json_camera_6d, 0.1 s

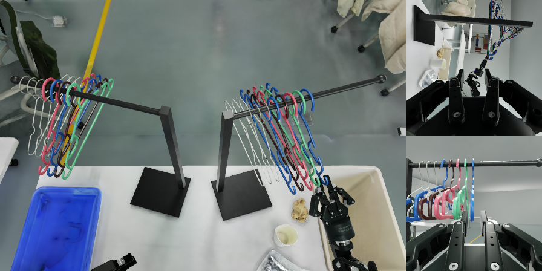R 342 129 836, -29 -95 6, 95 -28 14, 23. L -205 349 822, 84 -46 29, -1 -55 -83, 40. Camera 1223, -1 -48 -88
{"right": {"position": [0.342, 0.129, 0.836], "rotation": [0.119, -0.097, -0.988, 0.948, -0.284, 0.142], "gripper": 0.023}, "left": {"position": [-0.205, 0.349, 0.822], "rotation": [-0.540, -0.699, 0.469, -0.011, -0.551, -0.834], "gripper": 0.040}}

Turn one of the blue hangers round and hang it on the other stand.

{"right": {"position": [0.340, 0.123, 0.837], "rotation": [0.121, -0.097, -0.988, 0.948, -0.283, 0.144], "gripper": 0.022}, "left": {"position": [-0.205, 0.349, 0.822], "rotation": [-0.539, -0.700, 0.468, -0.010, -0.551, -0.835], "gripper": 0.040}}
